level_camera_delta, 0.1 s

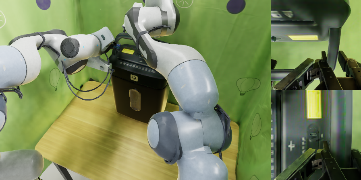R 51 552 835, -11 91 39, 34 -34 88, 29. L -99 560 846, 35 49 80, -92 2 40, 28. Camera 1001, 0 72 69, 100 0 0

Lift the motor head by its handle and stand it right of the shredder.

R500500500500500500472 L491490475500499501525
